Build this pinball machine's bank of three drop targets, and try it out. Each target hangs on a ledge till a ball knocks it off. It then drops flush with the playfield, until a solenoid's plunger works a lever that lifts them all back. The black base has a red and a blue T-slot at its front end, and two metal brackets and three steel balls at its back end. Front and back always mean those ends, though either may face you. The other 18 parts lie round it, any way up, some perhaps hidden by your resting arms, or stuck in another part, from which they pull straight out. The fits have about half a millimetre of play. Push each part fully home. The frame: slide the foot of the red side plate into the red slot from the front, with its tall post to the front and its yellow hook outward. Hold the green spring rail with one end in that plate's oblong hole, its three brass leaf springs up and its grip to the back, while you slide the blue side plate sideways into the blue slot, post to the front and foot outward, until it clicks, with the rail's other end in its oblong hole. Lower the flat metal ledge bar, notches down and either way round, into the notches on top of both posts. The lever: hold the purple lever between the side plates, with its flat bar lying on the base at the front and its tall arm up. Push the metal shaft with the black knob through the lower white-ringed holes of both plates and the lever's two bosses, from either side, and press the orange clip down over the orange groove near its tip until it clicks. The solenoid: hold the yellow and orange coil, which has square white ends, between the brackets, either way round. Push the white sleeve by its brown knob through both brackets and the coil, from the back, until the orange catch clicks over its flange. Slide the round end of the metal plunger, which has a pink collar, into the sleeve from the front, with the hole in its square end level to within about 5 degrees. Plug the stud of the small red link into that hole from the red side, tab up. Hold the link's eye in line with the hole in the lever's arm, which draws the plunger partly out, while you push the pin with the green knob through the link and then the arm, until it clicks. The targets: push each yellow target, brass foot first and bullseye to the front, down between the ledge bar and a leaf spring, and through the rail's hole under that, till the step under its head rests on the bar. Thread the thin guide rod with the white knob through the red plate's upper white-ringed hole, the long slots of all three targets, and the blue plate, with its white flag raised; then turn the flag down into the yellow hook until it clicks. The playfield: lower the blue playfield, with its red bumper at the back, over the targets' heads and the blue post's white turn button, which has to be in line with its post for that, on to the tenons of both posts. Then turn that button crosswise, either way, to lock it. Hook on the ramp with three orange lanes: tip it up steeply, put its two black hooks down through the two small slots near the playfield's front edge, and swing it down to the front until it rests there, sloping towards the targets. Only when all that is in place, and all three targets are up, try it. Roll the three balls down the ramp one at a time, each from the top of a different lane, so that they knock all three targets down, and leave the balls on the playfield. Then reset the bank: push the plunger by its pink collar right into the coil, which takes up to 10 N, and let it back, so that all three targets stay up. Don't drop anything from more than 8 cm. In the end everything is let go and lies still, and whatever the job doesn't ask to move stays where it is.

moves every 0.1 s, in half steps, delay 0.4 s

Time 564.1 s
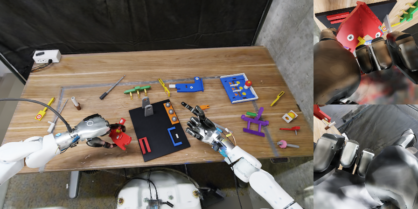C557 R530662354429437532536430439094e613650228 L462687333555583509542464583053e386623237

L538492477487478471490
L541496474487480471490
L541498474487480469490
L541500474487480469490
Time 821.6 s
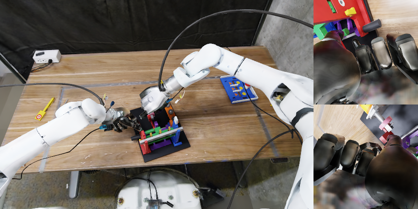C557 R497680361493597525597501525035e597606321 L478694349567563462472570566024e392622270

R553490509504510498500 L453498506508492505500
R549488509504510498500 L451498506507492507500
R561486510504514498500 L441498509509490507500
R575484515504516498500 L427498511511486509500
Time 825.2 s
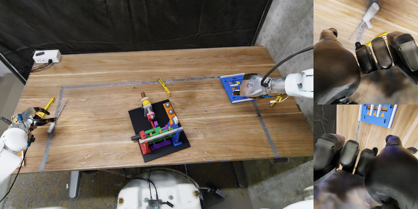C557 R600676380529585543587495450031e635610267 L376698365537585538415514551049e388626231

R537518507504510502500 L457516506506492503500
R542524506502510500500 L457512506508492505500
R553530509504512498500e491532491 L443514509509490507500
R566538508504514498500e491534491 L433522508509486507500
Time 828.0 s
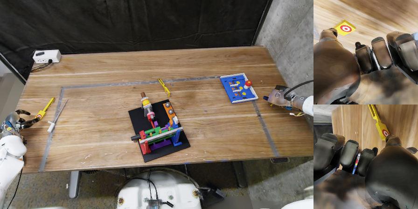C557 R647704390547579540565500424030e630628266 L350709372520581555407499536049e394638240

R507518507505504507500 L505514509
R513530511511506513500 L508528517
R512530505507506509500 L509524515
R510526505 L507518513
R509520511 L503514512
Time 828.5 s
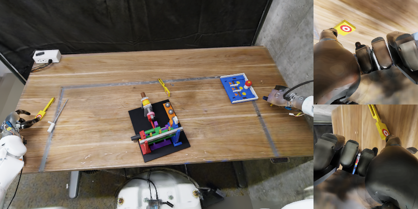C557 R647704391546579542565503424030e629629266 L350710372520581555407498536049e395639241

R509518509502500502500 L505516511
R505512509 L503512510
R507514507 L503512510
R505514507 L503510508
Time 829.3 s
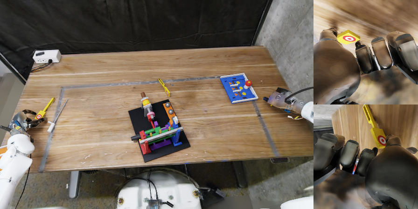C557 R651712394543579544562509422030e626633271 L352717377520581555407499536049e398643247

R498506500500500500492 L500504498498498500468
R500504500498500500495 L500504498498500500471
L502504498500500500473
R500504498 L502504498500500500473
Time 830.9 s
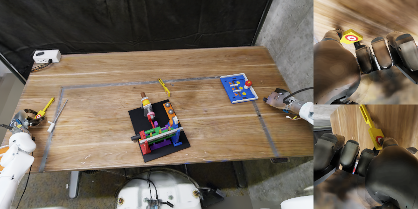C557 R650714395543579544562509422006e625633272 L352717378520581555407498536030e398643248

R444412493492504521497 L542410498506518523490
R427410487490506525497 L563418488503524528490
R421412487490506525497 L570424482501524528490
R415414486489506527497 L574426483503524528490
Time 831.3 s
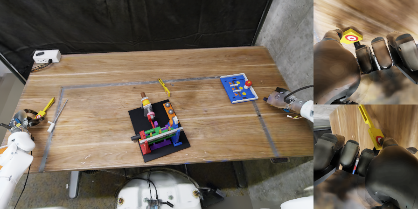C557 R645707392539584538560509421006e627631270 L356709377518583553408495540030e395639243

R413418486487506529497e504492502 L576424485503524530490
R413416488489506531497e504492504 L578426483501526528490
R417420486487506527497 L578426483503526528490
R413426484487508529497 L576426485503526530490
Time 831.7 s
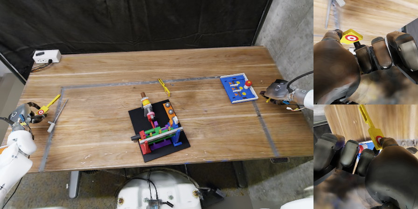C557 R629693387523594526554510416006e629630268 L370695373510585551419477554030e390630234

R407428483487508531497 L578432483503526528490e492468473
R421442485487506527497 L567438488504522524490e499486472
R431456486490504521497 L553452487503516516490
R437464486490504519497 L549452490502514518490
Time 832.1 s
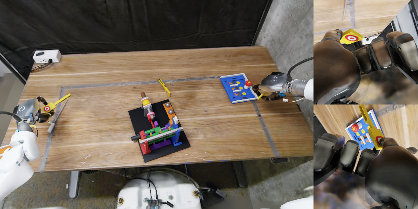C557 R611679382504599514547510412006e629630268 L385682369501586550437461567030e386621229

R461474492495502514497 L532464497503510512490
R459478490493504513497e505496492 L536466497503512510490e506510480
R443472487490506519497e503498488 L543462494503514516490e506512476
R433468482490504521497 L551454493505516516490
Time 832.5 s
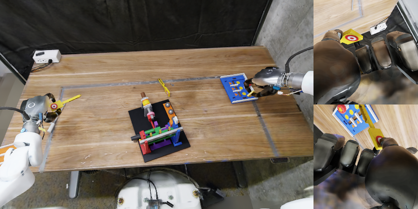C557 R598671379490599506543510410006e629630267 L395675366495586550450454573030e385617225

R435472482488506521497 L553452491504516518490
R431474482488506523497 L553456489502518518490
R431474482488504521497 L553458491502518518490e503500484
R431478482488504521497 L553460491502516518490e503506484
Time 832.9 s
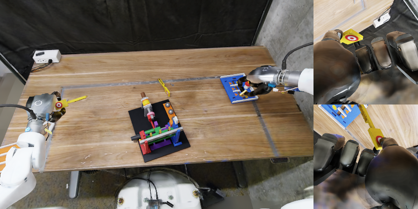C557 R588667376478598500539508408006e629631266 L403670364491585551462449577030e386616222

R429478481488506523497 L555458491505516516490
R433480482488506523497 L553458493505518516490
R432482480488504523497 L553464491502518518490
R428484479488504523497 L555462491502518520490e501502492
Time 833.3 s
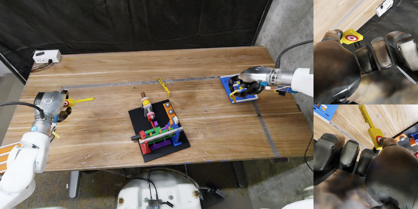C557 R575663373464593492534505406006e627634264 L413664361485584552479446581030e385614220

R432486480490504521497 L555464491502518518490e503508492
R432486480488506523497 L553462493505516516490
R430486479488506525497 L555464491504518518490
R434488480488504523497 L555468491503518516490
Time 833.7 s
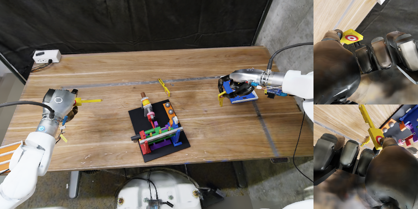C557 R560660368448584485529501404006e625639262 L425658358479581555499444583030e385612218

R436492480490504519497 L559468489502520520490e500504502
R436494480490504517497e489514487 L567464488504522524490e499506506
R451496483493502513497e495508491 L551468493505516514490
R463500487 L553472491505516516490
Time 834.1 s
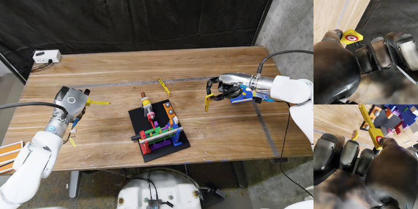C557 R549658365436575480526497404006e622642260 L433654356476578557513444582030e385612218

R465502487 L561472488504520524490
R473502489 L555476491503518516490e499506514
R488500495 L553478491503518516490e499510516
R498496502 L563474490504520522490
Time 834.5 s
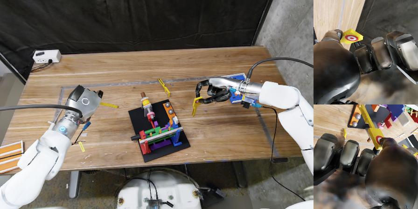C557 R539658362430568478525494403006e620645259 L443650353472574561530447579030e385612220

R498494502 L553474491505518516490
R498494502 L555478491505518516490e495496530
R500492502 L563480488504522522490e494486548
R500494502 L555480491503518516490
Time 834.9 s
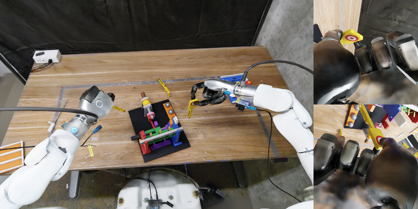C557 R536659360430568478525494403006e620646258 L454648350469570564548453574030e384611224

R500494502 L553482491502518518490
R500494502 L565484488504522524490e494466568
R500496502 L553484489505518516490e497488550
L555482489504518518490
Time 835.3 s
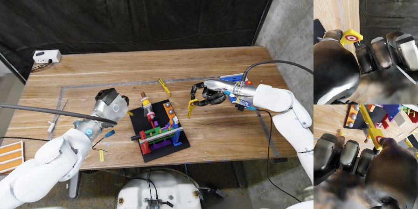C557 R536659360430568478525494403006e620646258 L465646348468566568563461567030e383607233

L568484486504522524490
L561482490504520518490e516592562
L580476487504526520490e534612586
L588476486504528522490
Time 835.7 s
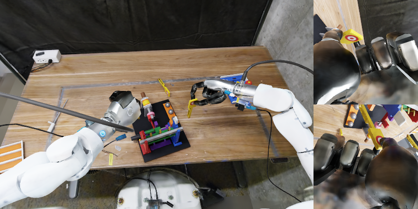C557 R535659361430568478525495403006e620646258 L474646345467562571574470561030e383609244

L561476494507518515490
L561480492505518514490
L561490488502520520490
L557486491505520514490
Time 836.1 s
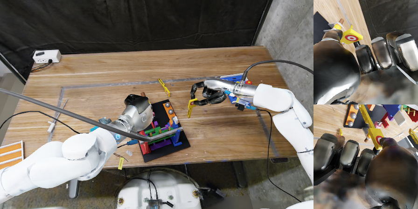C557 R535659361430568478525495403006e620646258 L484646342467557575584482551030e388622255

L545492494503516510490
L537502491501512512490
L535504493503510510490e538516542
L533502493501510508490
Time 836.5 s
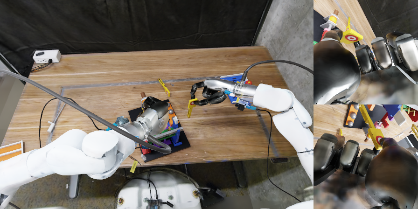C557 R535659361430568478525495403006e620646258 L495644340470552580591492540030e396630271

L518500496500506504490
L512500499
L506506501
L508510497
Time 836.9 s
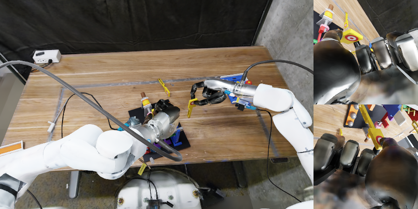C557 R535659361430568478525495403006e620646258 L501646338471550582594499534030e402632279

L508512497
L509512495
L509510495
L506504497
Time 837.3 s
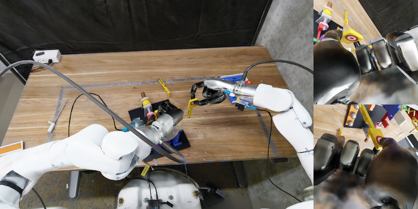C557 R535659361430568478525495403006e620646258 L502648338471549582594499533030e404634280

L504500498
L502496502
L502496502
L502496502
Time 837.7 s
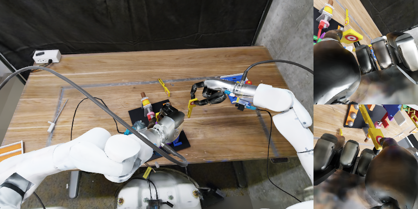C557 R535659361430568478525495403006e620646258 L503650337471550582594499533030e405635279

L502496500
L502496502
L500496502
L500496502
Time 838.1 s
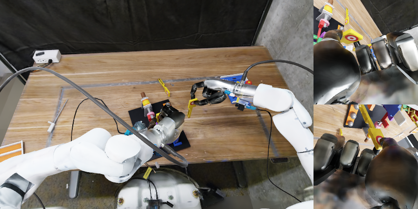C557 R535659361430568478525495403006e620646258 L504650337472550582594499533030e405636279

hold
hold
hold
L500506500
L502512500
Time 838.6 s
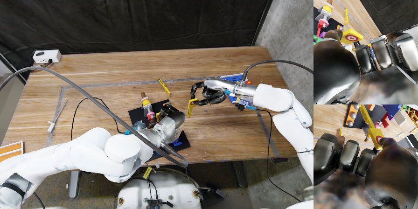C557 R535659361430568478525495403006e620646258 L504650337472550582594499533030e405636279

L502518498
L502520498498500502490
L500520498496500504490
L502516498
L502514498
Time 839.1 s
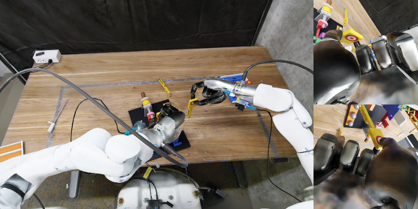C557 R535659361430568478525495403006e620646258 L504651338472549583594499533030e405636278

L502514498
L503520494
L501520494
L499524492
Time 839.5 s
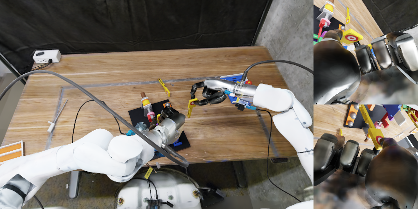C557 R535659361430568478525495403006e620646258 L504653338471549582594500533030e406637278

L498518496
L500518496
L500518498
L500520496
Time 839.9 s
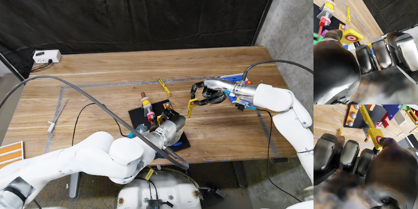C557 R535659361430568478525495403006e620646258 L504657337471549582594500533030e406639276

L498520496
L500520496
L500520498
L500516498
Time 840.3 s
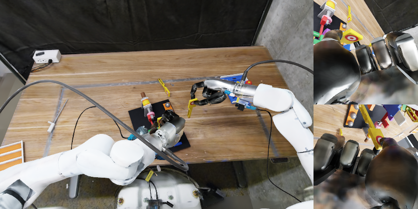C557 R535659361430568478525495403006e620646258 L504659337471549582595500533030e405639274

L498516498
L498518498
L498520496
L500520496
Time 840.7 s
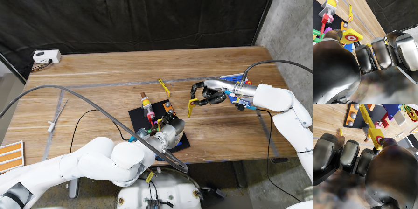C557 R535659361430568478525495403006e620646258 L504662337471550582595501533030e405640272

L500520498
L500520498
L498516496
L500516496
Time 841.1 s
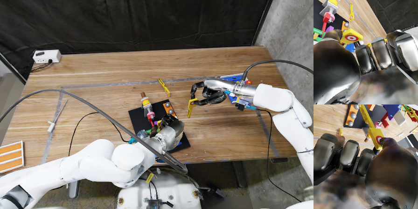C557 R535659361430568478525495403006e620646258 L504665337471549582595500533030e404641270

L500516498
L500520498
L500520496
L500520496
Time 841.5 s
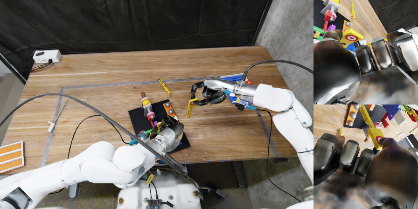C557 R535659361430568478525495403006e620646258 L504667337471549582595500533030e404642269

L500516496
L500516496
L500516498
L500520496
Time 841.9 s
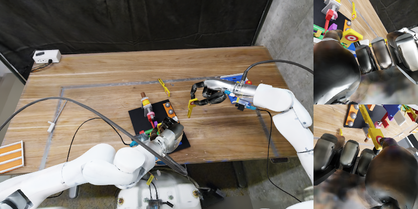C557 R535659361430568478525495403006e620646258 L504670337471549582595501533030e404642267

L500514496e501508484
L500516496
L500514498
L500512498
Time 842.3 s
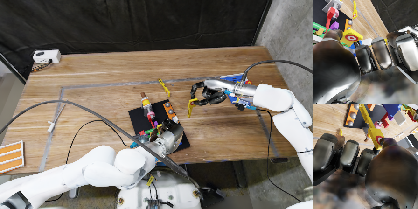C557 R535659361430568478525495403006e620646258 L504672337471549582594501533030e404643266

L500512498
L500512498
L500512496
L500510496
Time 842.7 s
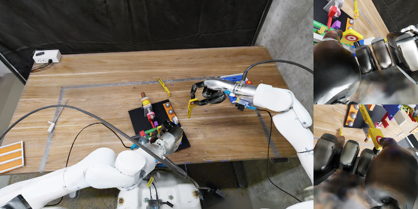C557 R535659361430568478525495403006e620646258 L504674337471550582595501533030e404644264

L500508498
L500506498
L500504498
hold
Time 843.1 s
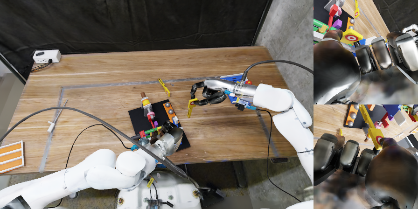C557 R535659361430568478525495403006e620646258 L504676337471550582595501533030e404644263

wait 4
L500502500500502500514
L500502502500502500508
L498502502500500500517
L498500502500500500512
L500500502500500500506
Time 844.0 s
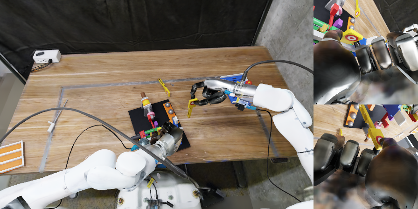C557 R535659361430568478525495403006e620646258 L504676337472550582595500532032e404644263

hold
hold
hold
L500490500500500500511
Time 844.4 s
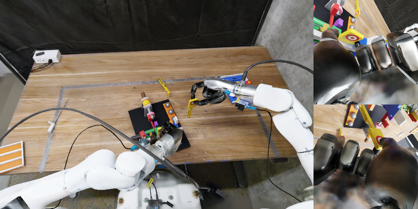C557 R535659361430568478525495403006e620646258 L504677337472550582595501532044e403644263

L500484498500500500511
L500486500502500500506
L500492500
hold
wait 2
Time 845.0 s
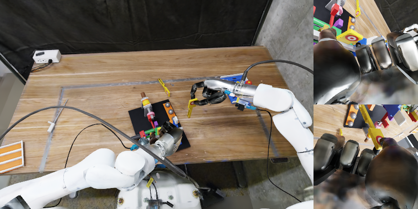C557 R535659361430568478525495403006e620646258 L504675336472550582595501532054e404644263

hold
L506486480
L514474461
L518452461
L511438473496502498500
L502444496
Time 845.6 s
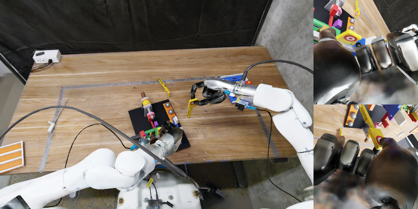C557 R535659361430568478525495403006e620646258 L504674335470550582594502533054e404644264

L487454533502498496475
L475466550496498496475
L464462565496494498492
L463474571496494498500
